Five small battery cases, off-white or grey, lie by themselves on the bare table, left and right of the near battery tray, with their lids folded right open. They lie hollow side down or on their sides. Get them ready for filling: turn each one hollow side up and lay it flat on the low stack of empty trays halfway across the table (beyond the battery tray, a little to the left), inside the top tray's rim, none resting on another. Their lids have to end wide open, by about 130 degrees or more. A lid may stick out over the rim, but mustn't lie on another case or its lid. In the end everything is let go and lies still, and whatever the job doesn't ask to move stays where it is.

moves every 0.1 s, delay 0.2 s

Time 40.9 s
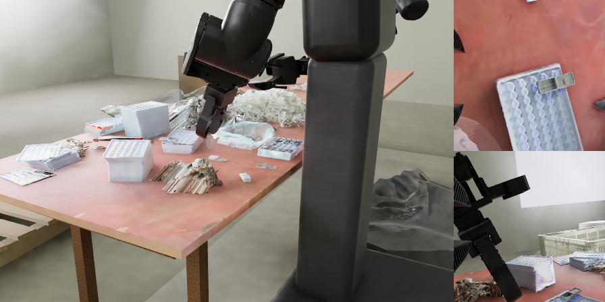C518 R515548554419505442510599495034e632499584 L488587534469594517547500588050e504520441

L502502499
hold
hold
L500506497499500499480
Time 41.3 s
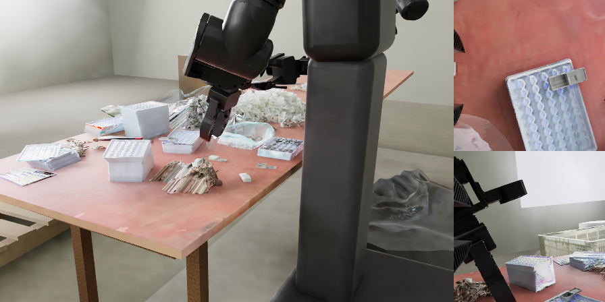C518 R515548554419505442510599495034e632499584 L489588534470594517547499588050e505520440

L500511494499500498480
L500514493498500497485
L500514494498500497494
L499508497
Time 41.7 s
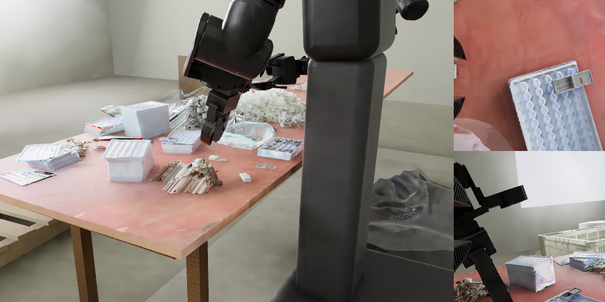C518 R515548554419505442510599495034e632499584 L489591532472595515547500588032e504520440

L499506499499500498500
L499507500
L498506501499500498500
L498505501
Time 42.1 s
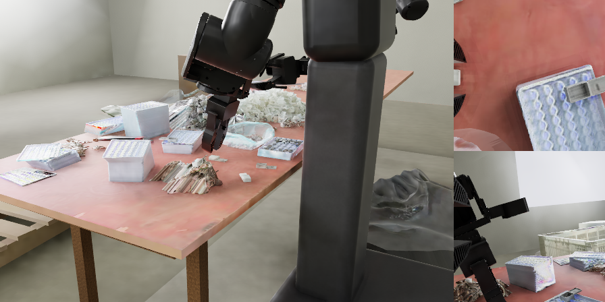C518 R515548554419505442510599495034e632499584 L489596531475596513547500588031e504520440

L498505501
L499504501500500499500
L500504502
L499504502
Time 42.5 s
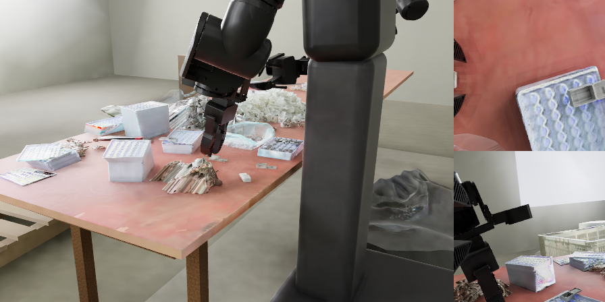C518 R515548554419505442510599495034e632499584 L489598531477596512547500588031e504520441

L498502502500500500481
L499501502500500500481
L500499502500500500485
L500499501500500500494
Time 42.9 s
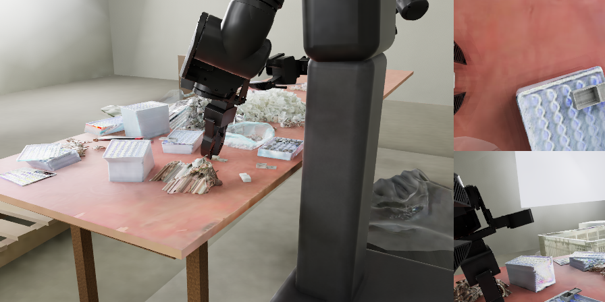C518 R515548554419505442510599495034e632499584 L489599531477597512547500588017e504520442

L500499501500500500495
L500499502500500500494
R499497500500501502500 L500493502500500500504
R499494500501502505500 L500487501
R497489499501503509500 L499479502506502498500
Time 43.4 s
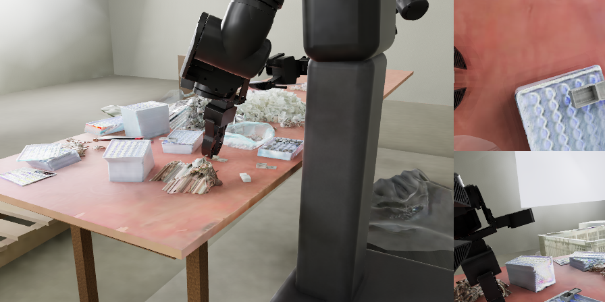C518 R516548555419504442509599495034e632499583 L489599531477597512547501588017e503520441

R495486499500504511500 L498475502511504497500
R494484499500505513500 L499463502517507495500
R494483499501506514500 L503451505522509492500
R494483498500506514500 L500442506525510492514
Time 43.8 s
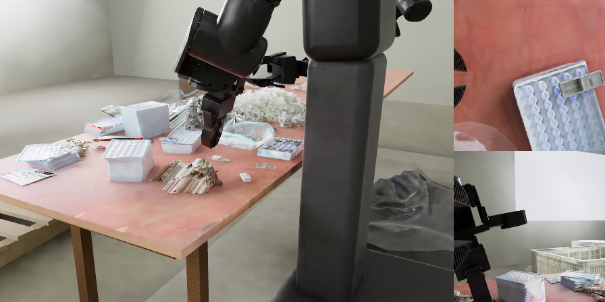C518 R514543555416492447493600497034e633500579 L490588533484595528552484584012e501517434

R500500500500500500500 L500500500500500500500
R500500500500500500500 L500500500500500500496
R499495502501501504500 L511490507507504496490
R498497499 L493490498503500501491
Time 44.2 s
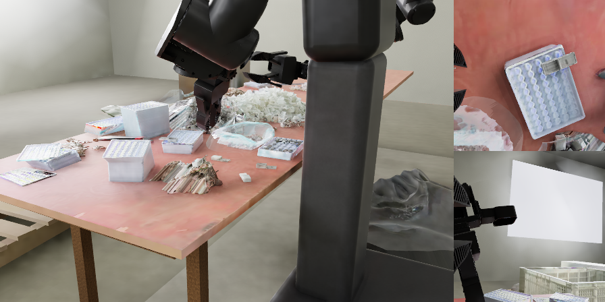C518 R513540555415485450483599498034e634502576 L491578535494590544556467576018e497513425

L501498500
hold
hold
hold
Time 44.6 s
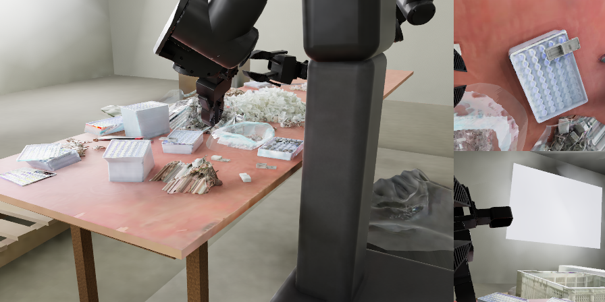C518 R513539555415484450482598498034e634502576 L491577534493589545556466575012e497512424

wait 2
L500502497497499502513
L500504494493497504513
L505518494488495507519
L508530493485493509513
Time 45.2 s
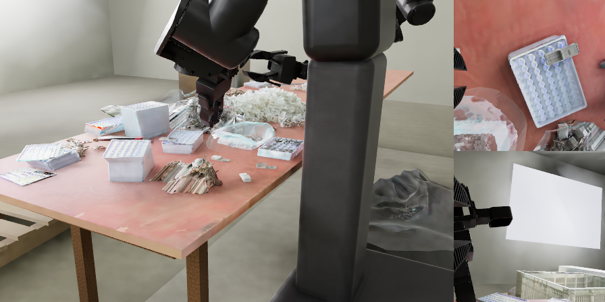C518 R513539555415484450482598498034e634502576 L490577533489591540555472578021e499514426

L511532494486494507508
L509527496488495506500
L505518498492496504500
L505512499495498502500
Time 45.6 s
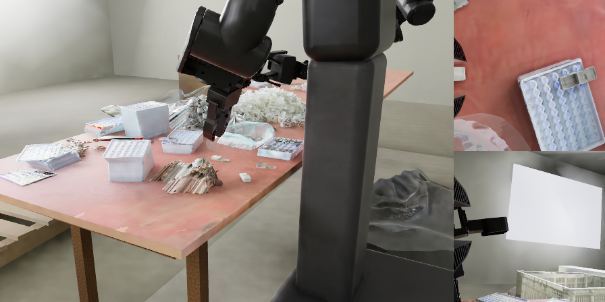C518 R513539555415484450482598498034e634503576 L492589530474595519549496587033e504519434

L501506499498499502500
L501503500
hold
hold
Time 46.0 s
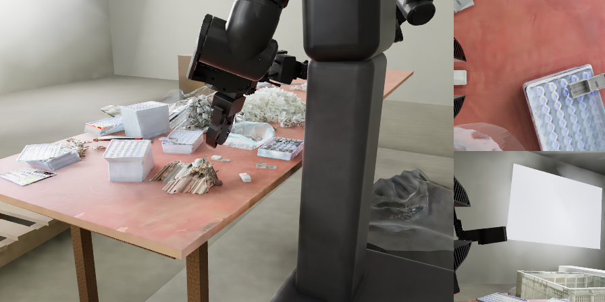C518 R513539555415484450482598498034e634503576 L493591530472594516548499588033e506520437

hold
L498506500499500499500
L495511501498500498500
L495508502
L495506502499499498500
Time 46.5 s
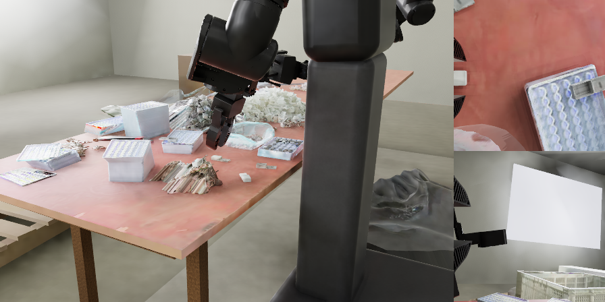C518 R513539555415484450482598498034e634503576 L492594530473595515548500588033e506520438

L497507502498499497500
L496506502498500497500
L497505502
L497505501499499498500
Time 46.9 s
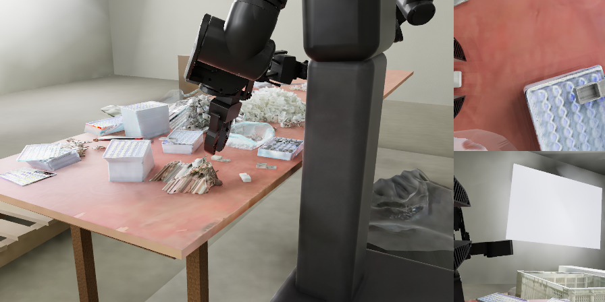C518 R513539555415484450482598498034e634503576 L491596530477597512547500588033e505520440

L498505501
L497504501
L498504501
L499503502500501500478
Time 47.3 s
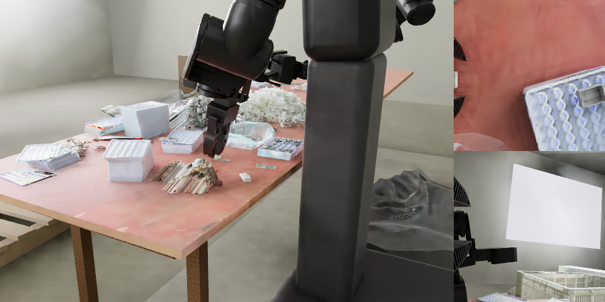C518 R513539555415484450482598498034e634503576 L491598530478597511546500589033e505520441

L500501502500501500478
L500500501500500500483
L500500501500500500493
L500500501500500500494
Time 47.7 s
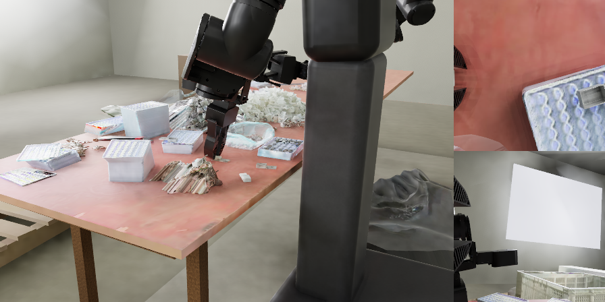C518 R513539555415484450482598498034e634503575 L491599531479597511547500589017e505520442

L500500501500500500494
L500500500500500500495
R500498500500501501492 L499493500500500501505
R500497500500502502492 L499486501
R499494498500502504504 L500479503506502498500
R497492497500503506506 L500476503510504496500
R496491496499504507505 L500463503517507495500
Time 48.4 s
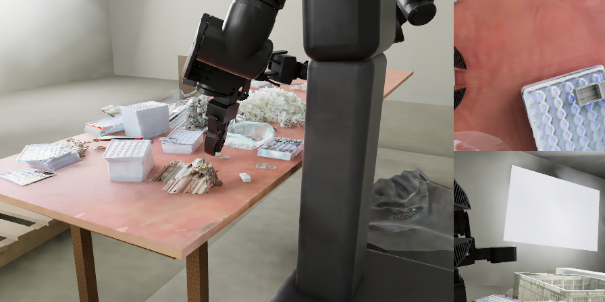C518 R512538555414480453478597499031e634504573 L491593531480597516548495587017e503518437

R497491495499504507500 L503451508523509493500
R497491496500504507500 L503443509526510492500
R496490495500504508500 L504440510527511491500
R496490495499503508500 L503439510527511491500
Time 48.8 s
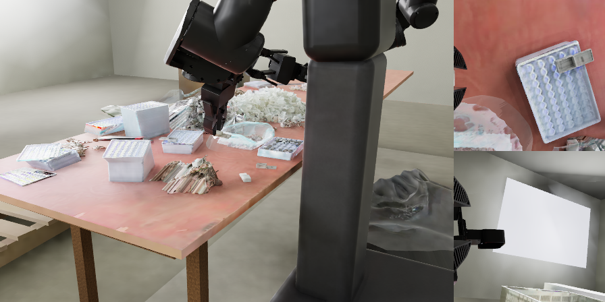C518 R511534553414471458467594501034e633506568 L493574536497587550556461572017e498512423

R496491495499503507500 L503439511528511491500e496481471
R497493496500504507500 L503440511527511491500e499485478
R497493495500504507500 L502441510527511491500
R497495496500503505500 L501443511526510491500
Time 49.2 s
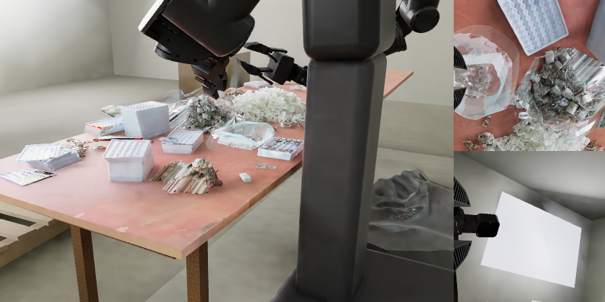C518 R509531552416462462458591502034e632508564 L495551541517562576558431544017e494505413

R497495497500502504500 L501448510525509492500
R499497498 L500459510520508494500
R499499498500501501500 L501468510515506495500
L502480510510504497500
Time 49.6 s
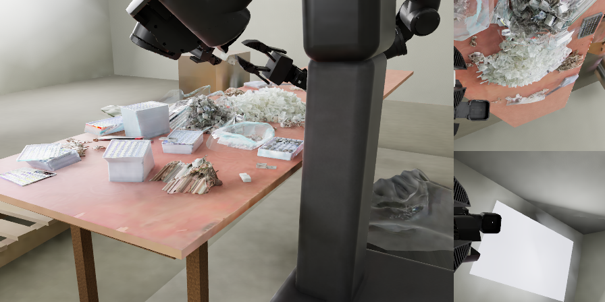C518 R508529550417457464453588504034e631510561 L497529545535528589551414507017e493503410

L503492508506502498500
L502498504503501499500e504507506
hold
hold
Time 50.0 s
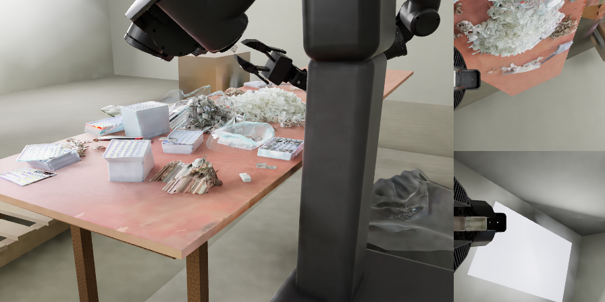C518 R508529550417457465452588504034e631510560 L498524549539518590548413496017e493505413

hold
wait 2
R496498500
R492496500
R490494499500500501500
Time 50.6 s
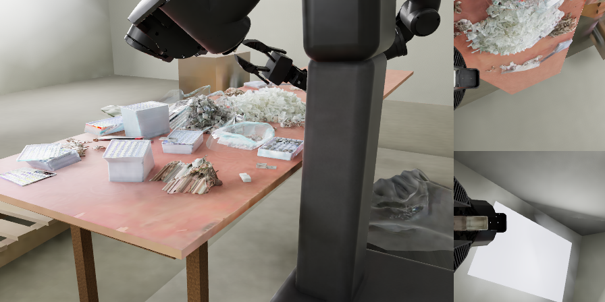C518 R507529550417457465453588504034e631511560 L498524548539517590548413496017e494505413

R490493498
R490494496
R491494496500500501500
R494496497
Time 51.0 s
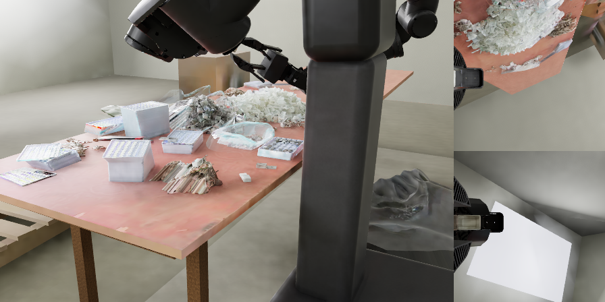C518 R504527549417457465452588505034e629512560 L498524548539517590548413496017e494505413

R494497497
R494497497
R495496497
R496497497
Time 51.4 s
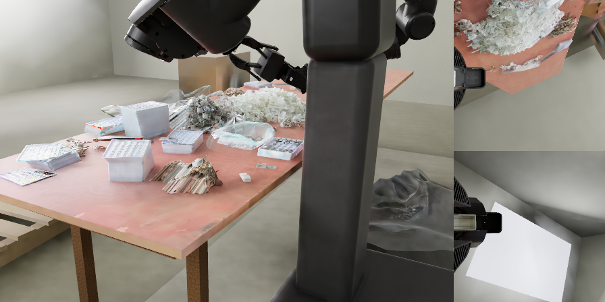C518 R502526548417456465452587505034e628512559 L498524548539517590548413496017e494505413

R495497496
R496498497500500501478
R498498498500500501478
R499500500500500500484
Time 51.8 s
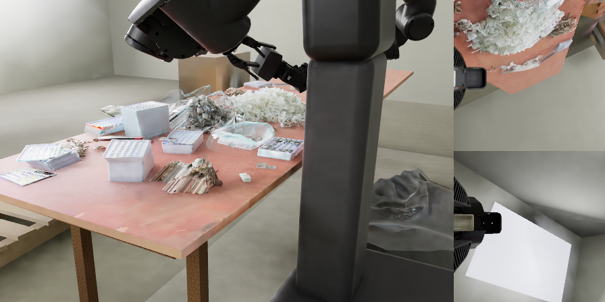C518 R500525547418456465451587505029e627513559 L498524548539517590548413496017e494505413

R500500500500500500494
R500500500500500500495
R499500500500500500495
R499500500500500500495 L500500500500500500517
R500500501500500500505 L500500500500500500517
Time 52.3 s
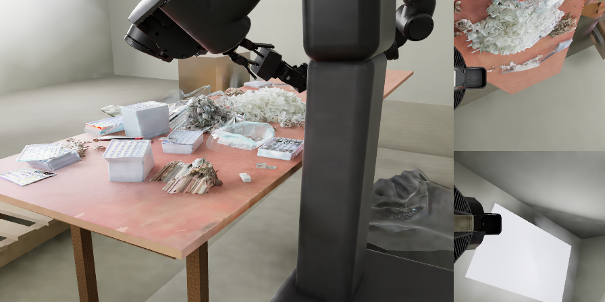C518 R500525547418455465451587505017e627513559 L498524548539517590548413496017e494505413

L500500499500500500514
L500500499500500500506
R503502505 L497498496
R506503509 L493496492
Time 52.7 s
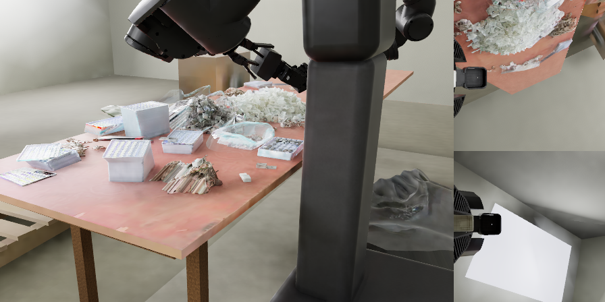C518 R500525547418455465451587505017e627513559 L498524548539517590548412496033e493505413

R506506510504500497500 L493499488500504504500
R504509510508500494500 L494502486501509507500
R499516511514500490500 L491512481502515513516
R495522512518500487500 L491521476503519517516
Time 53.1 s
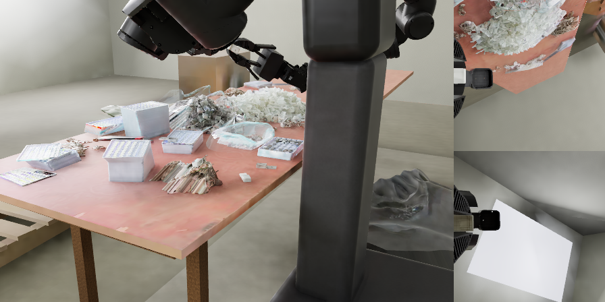C518 R502529551415464462457590512017e629511563 L496524543547519586554417489035e490501412

R492525511520499486500 L491527475502521519512
R489526509522499485500 L494531475502523521505
R486526509523499485500 L495532477503524521500
R485524508523499485500 L496534478504525521500
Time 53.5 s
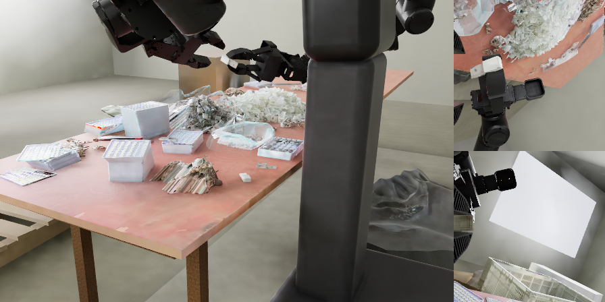C518 R498541555411498455478590539017e629508570 L493536532565532569568436465049e483497415

R484524508522499485500e488502512 L496535479503524520500
R484524507522499486500e484505510 L496535480503524520500
R482523509522499486500 L496536482504525521500
R483523507522499485500 L496537483503525521500e497505514
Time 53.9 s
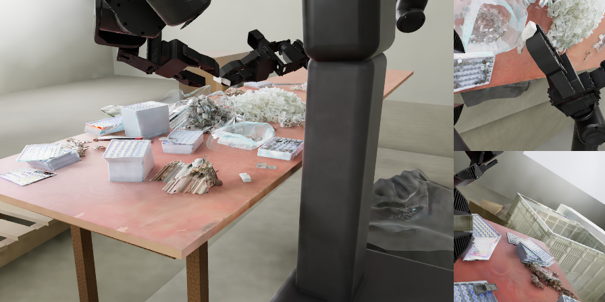C518 R492554559415533460498575566017e624509577 L491551523573551545566460436049e479496419

R482523507522499485500 L496537483503524520500e499507514
R482524506522498485500 L496537485504524519500
R481523506522498485500 L496539485503524520500
R481524507522499485500 L495538486503524521500
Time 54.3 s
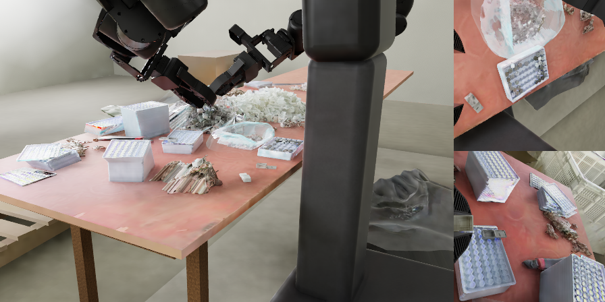C518 R487564563425561473512552585017e613512580 L490565517569568525551480416049e478497424

R482523506521499486500 L496536487503524519500
R484523505520499486500 L496535489503523518500
R488520504516499489500e460510485 L497530493503518515500
R490516502512499491500 L498523495502515512500
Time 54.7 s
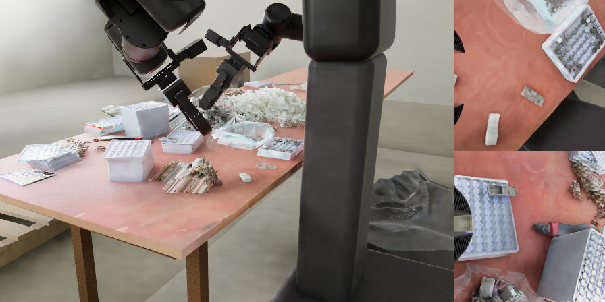C518 R480576567444583498520516597017e594517578 L487582511549587507519497402049e477498429

R496512502508500494500 L499515497501510508500
R497506500505499497500 L500508499501506504500
R500504501503500498500 L500504500
hold
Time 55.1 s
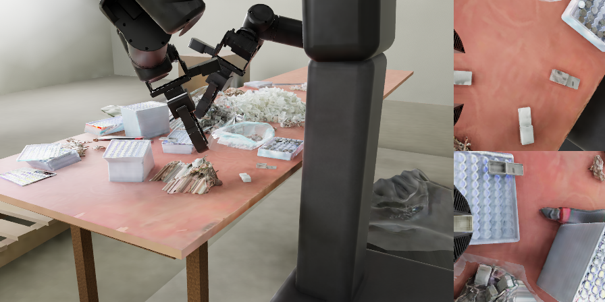C518 R479580567450586506520504598017e586519575 L487588510541591503507500400049e477499431

hold
hold
hold
R497504501 L504505500500500502481
R494508501 L509511501499500503481
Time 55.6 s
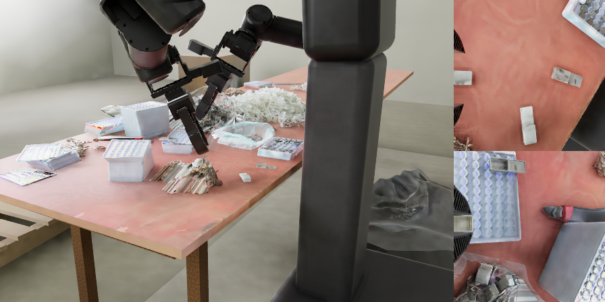C518 R478581568451587507520503598017e584519575 L487588510540592503506501400047e477500432

R494510500500499500500 L513514500499501504485
R495510500 L511513500500502505494
R497507500 L508507500
R497507500501499499500 L507507500500501503500
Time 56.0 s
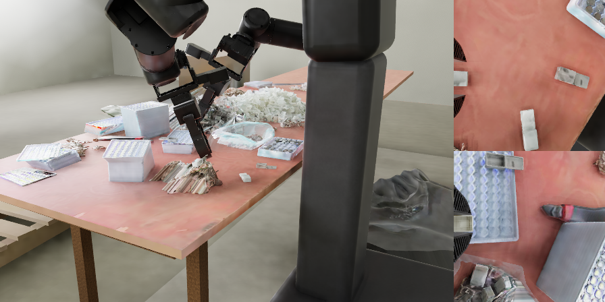C518 R476584568451587507519503598017e582519575 L490593510534594502505500400031e479501432

R497508500 L504508500499500504500
R497506499 L507507500499501503500
R498506499 L504506500
R498506499e498498505 L504506500500501502500
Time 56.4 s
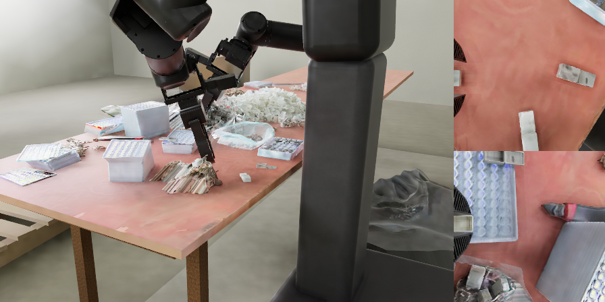C518 R475587568451587508519502598017e581518576 L491596511529596501504500400031e480502432

R499505499e498497506 L502506499
R500505501 L504505500
R499505500 L502505500
R499504500501499500514 L502504499500500500481
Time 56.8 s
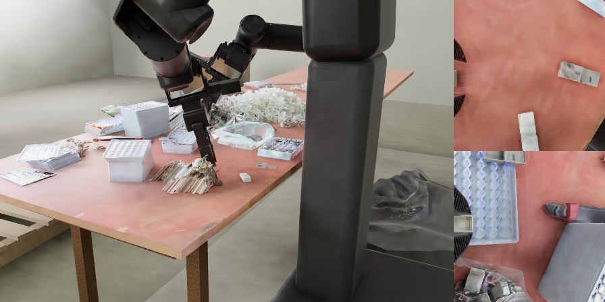C518 R475589568451587508519502598017e581518577 L491598511527596501503500400031e480503432

R500502499501499500509 L501503499500500500481
R500501499500500500506 L501502499500500500485
L501501499500500500494
L501501499500500500495
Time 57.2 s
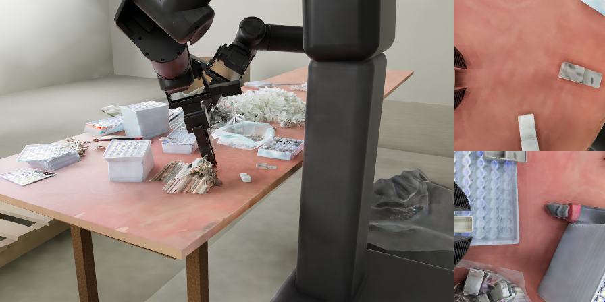C518 R475590568451587508518501598025e580518577 L491599511527596501503501400017e480503432

L501501499500500500495
L501501499500500500505
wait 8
R500493500 L501494499
R500486500 L502488499
R499481499498499505500 L501482501500497495500
R499481498496498509500 L500479503501495490500
R505475495494497515509 L496469506502492485500
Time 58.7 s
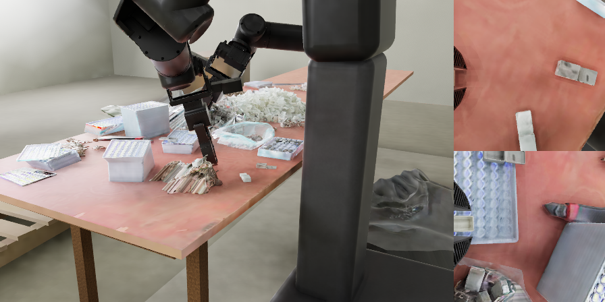C518 R474585568448585505518504598025e586517579 L493594511532595502506500400017e480502431

R506465491492497520509 L495461509502489480500
R513462486490496522507 L493455514502487477500
R514461483489495523500 L494453516502486475500
R518463481489495523500 L494453518503486475500
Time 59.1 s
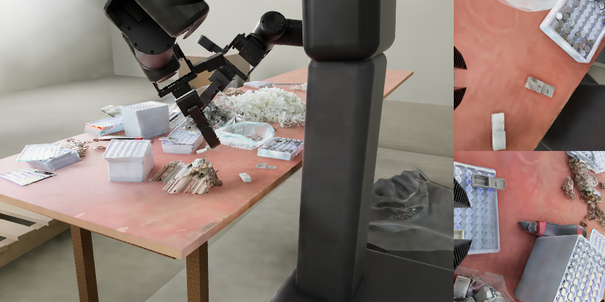C518 R475572564427568495511519598033e600514582 L494580514556582509519498402017e478500431

R518464480489496523500 L494454518503487474500
R520465480489496523500e541491484 L495453518503487474500e504506505
R521466480489496523500e534495479 L495454518502486474500
R522468481489496523500 L495453517502486473500
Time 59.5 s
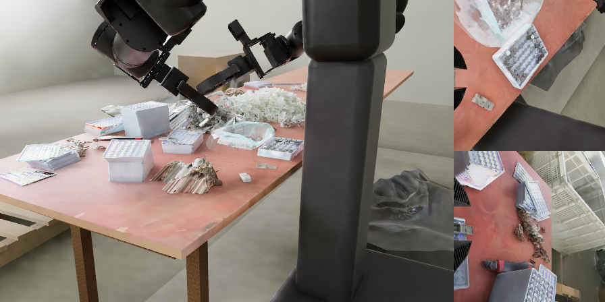C518 R481555556409536480494535593034e618510581 L493560521580555525535491407017e478500432

R523470480489496522500 L495454516502486474500
R523471480489496522500 L495454515503487474500
R523471479489496523500 L495452514503487473500
R522473480489497522500 L495454513502487474500
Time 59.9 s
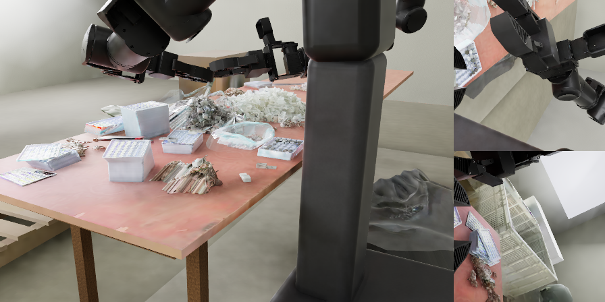C518 R491537547405493471471544585034e626510569 L491537529588515545548474416017e480502431

R521474480489497521500 L496455511502488476500
R516480482492497517500 L498464509502491481500
R510485484494497513500 L500472508502493484500
R503490488496498508500 L503483506501495490500
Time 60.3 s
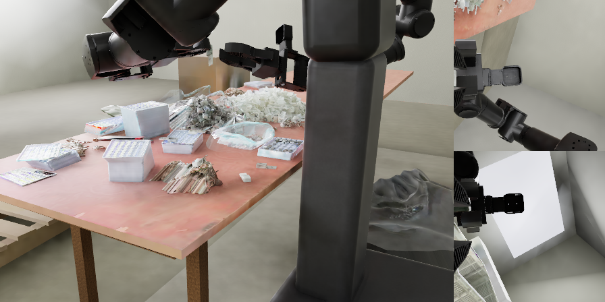C518 R498527540412465470456544578034e626513560 L489522534581489558550461423017e483504428

R499495492497499505500e493506487 L505491504501497494500
R499498496499499503500e496503491 L503495501501499497500
L501498500
L500498500
